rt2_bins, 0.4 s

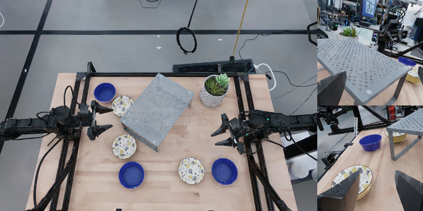R -58 -231 166, -31 92 -25, 94 25 -23, 39. L 23 220 201, 13 -99 0, -96 -13 26, 81. Camera -300 -5 1033, 42 2 -91, 1 -100 -1

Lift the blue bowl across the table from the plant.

0 111 100 99 31 125 144 158 128 128 128 128 128 128 0
